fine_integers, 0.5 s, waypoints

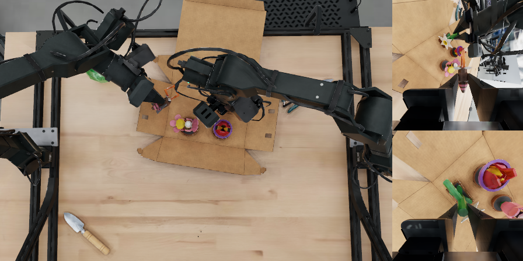R 155 -61 75, 0 0 -100, -69 72 0, 17. L 141 104 162, -42 -71 -57, -49 -35 80, 18. Camera -1 -3 847, 9 2 -100, 0 -100 -2
15539,-6128,7535,-11752,29129,-3,1689,14068,10406,16204,20160,-8241,-1699,1775

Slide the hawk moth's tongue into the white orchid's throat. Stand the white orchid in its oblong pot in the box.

15513,-6192,7103,-11746,29119,16,3394,14121,10412,16207,20164,-8242,-1670,0
